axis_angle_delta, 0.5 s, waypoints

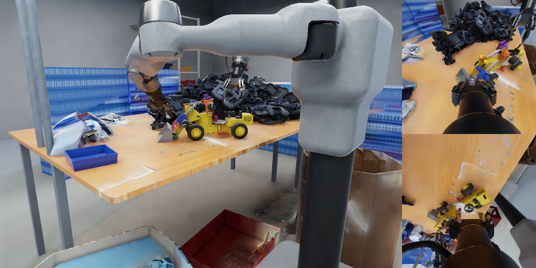R 485 -137 166, -13 47 -87, -96 -27 0, 63. L 622 133 112, 29 -65 -71, -91 -41 0, 20. Camera -249 853 295, 67 -71 -23, -73 -68 0

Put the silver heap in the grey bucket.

right position: 0.0 0.0 0.0; gripper: 6.4
left position: 5.1 -1.2 -2.4; rotation: 0.09 -0.02 -1.00 5.8; gripper: 0.0
